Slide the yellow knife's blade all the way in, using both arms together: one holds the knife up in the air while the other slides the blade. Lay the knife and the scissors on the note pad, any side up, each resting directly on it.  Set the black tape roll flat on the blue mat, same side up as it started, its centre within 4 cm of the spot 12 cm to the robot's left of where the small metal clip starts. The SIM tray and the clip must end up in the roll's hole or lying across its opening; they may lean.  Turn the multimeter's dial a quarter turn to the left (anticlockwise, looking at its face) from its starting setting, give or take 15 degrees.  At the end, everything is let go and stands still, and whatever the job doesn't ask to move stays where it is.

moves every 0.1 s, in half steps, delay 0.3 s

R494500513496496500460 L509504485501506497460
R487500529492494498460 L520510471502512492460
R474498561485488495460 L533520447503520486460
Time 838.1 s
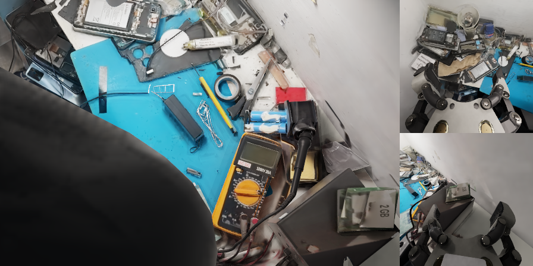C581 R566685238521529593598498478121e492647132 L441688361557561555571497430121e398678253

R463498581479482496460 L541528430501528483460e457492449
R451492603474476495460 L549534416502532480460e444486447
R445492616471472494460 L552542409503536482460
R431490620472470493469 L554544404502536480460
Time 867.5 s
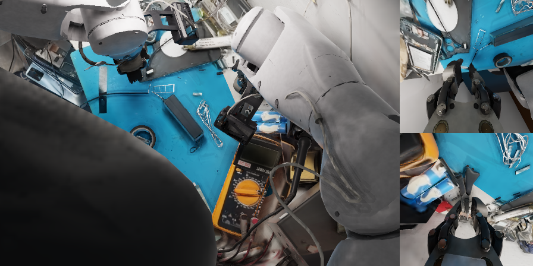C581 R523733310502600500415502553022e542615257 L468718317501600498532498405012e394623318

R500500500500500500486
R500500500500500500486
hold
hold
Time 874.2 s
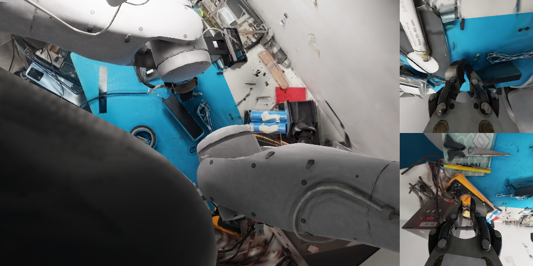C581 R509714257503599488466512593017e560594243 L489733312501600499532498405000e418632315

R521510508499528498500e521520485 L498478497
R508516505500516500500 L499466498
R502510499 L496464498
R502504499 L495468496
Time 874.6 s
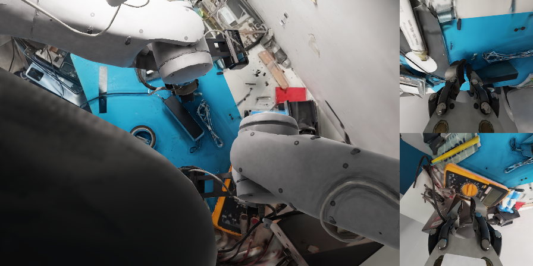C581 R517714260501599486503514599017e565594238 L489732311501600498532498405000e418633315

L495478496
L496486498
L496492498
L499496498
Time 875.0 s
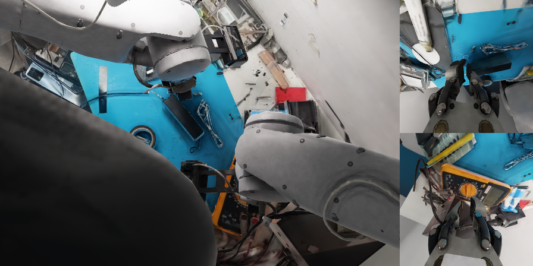C581 R517716260500599486508514599017e566596238 L488726311501600498532498405000e416630317

hold
hold
R499508498 L506498501500508500522
R500516500 L510500501500516500522
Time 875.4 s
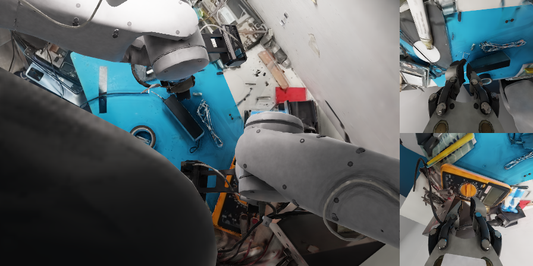C581 R517716260500599486508514599017e566597238 L487725310501600498532498405000e415629317

R498528501 L512518504500518500516
R497538499 L509536504500518500500
R498536497 L503540501500510500500
R498528497 L499534498
R497520499 L497524499
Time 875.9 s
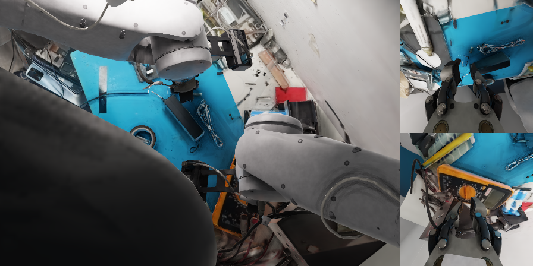C581 R517720261500599486508514599017e565599239 L490727311501600498521498402021e417629316

R497514499 L497518499
R498508501e505512497 L499512498
Re505508497 L499506498
hold
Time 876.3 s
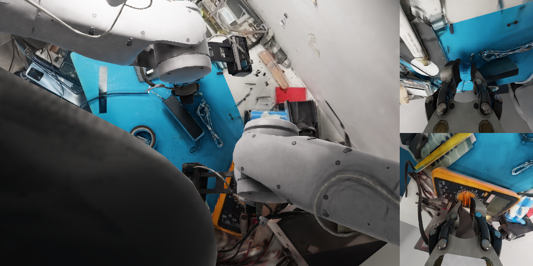C581 R517725260500599486508514599017e565603240 L490732311501600498519498402021e419632315

hold
L499504498
L499506498
L499504498
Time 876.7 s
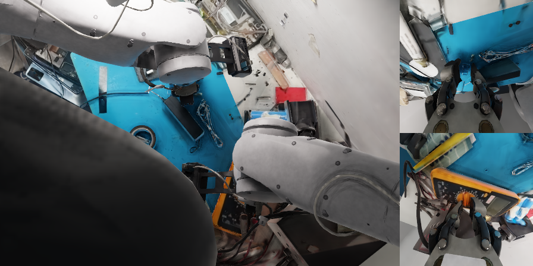C581 R517725260500599486508514599015e565604240 L490733311501600498519498402021e419632315

L499504498
L499504498
L499504498
L497504499
L497504499
L497504499
L497504499
R499502498501498502484 L497504499500500500485
R499500498501500502484 L497504499500500500485
R499500498500500500493 L496504498500500500491
R499500498500500500493 L496504498500500500493
R499500498500498500493 L496504498499500503493
L496504498499500503493
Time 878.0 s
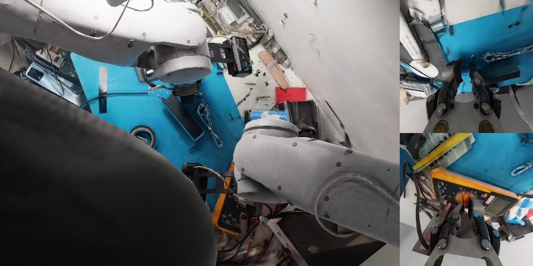C581 R517725261500599487508513599008e565604240 L490733311501600498519498402014e420632315

R499500498500492500493 L497494499
R499500498500484500493 L497482499
R499500498500474500493 L498458497
R499500498500466500493 L500440496
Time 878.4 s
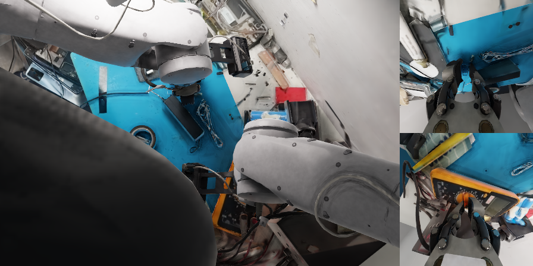C581 R517725260500599487506513599008e565604240 L490733311501600498519498402014e420632315

R499500498502458499493 L489448479
R499498498502450499493 L476464461
R499498498502446499493 L457482435
R499500498501446497493e498504504 L447494422
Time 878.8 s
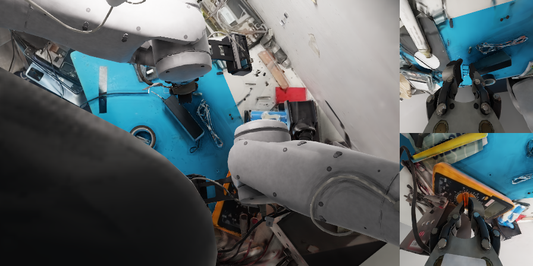C581 R518726260503599488486513598008e564604242 L489725309500600498519498402014e417629317

R499500498501448497493e499504503 L450500423
R496500500503448501493 L456502433
R496498500503448501493 L468510452
R497498499502448499493 L477518463
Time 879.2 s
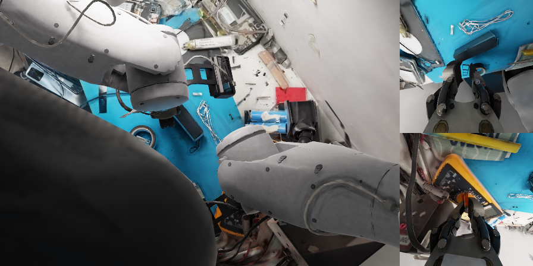C581 R519726260509599491449512585008e562603243 L480722297500600498519498402014e411628318

R497498499502448499493e469470522 L487520480
R497498499502446499493e459462525 L493522488e491518494
R499498498502444499493 L498518497e494516494
R499498498502446499493 L499514498
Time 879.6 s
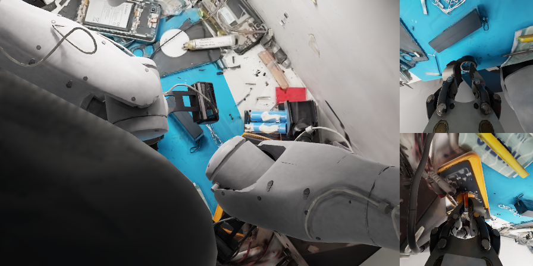C581 R519726260512599497421511560008e560601244 L475725288500600498519498402014e408630317

R499498498501456497493 L503506501
R499498498501462497493e463474516
R500500500502470499493e468478513
R500500500500478500493
